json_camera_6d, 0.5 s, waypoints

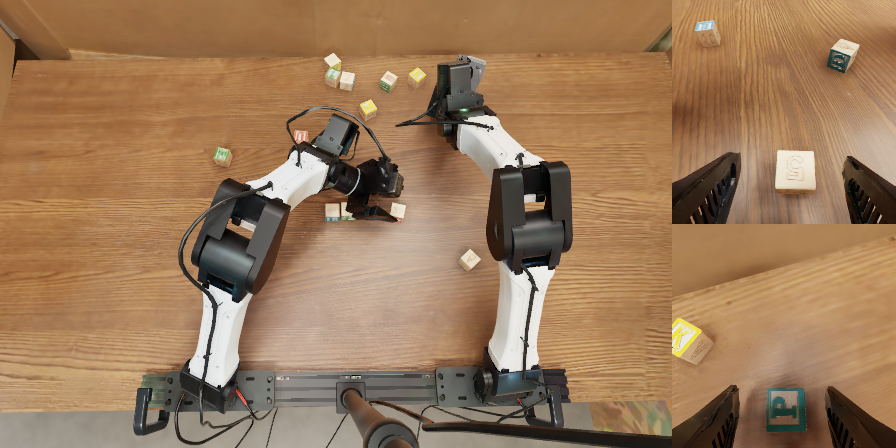R 262 -280 975, 24 -45 86, 94 33 -9, 54. L 120 -44 896, 84 35 42, -23 92 -31, 64. Camera 893, 0 -32 -95
{"right": {"position": [0.262, -0.280, 0.975], "rotation": [0.239, -0.833, -0.499, 0.941, 0.326, -0.093], "gripper": 0.054}, "left": {"position": [0.120, -0.044, 0.896], "rotation": [0.491, -0.162, -0.856, -0.229, 0.924, -0.306], "gripper": 0.064}}

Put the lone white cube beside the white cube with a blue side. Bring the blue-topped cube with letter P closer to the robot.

{"right": {"position": [0.262, -0.280, 0.975], "rotation": [0.237, -0.834, -0.499, 0.942, 0.324, -0.093], "gripper": 0.054}, "left": {"position": [0.124, -0.032, 0.922], "rotation": [0.538, -0.150, -0.830, -0.232, 0.920, -0.316], "gripper": 0.063}}
